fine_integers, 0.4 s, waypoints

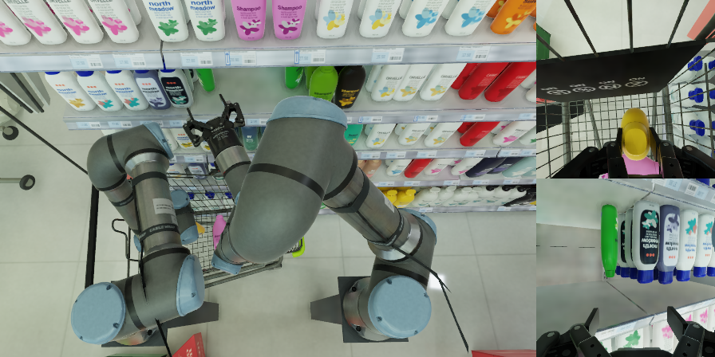R 504 118 206, 91 42 -2, -42 91 -1, 87. L 372 339 -529, -5 17 -99, 100 1 -5, 38. Camera -4 -48 948, 37 1 -93, -2 -100 -1
50379,11825,20633,-3555,15563,3278,8723,37163,33917,-52898,-21065,-21198,-1268,3758

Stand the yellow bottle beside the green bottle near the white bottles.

50375,11819,20629,-3563,15563,3265,8756,35692,31869,-46977,-20967,-21316,-1251,20
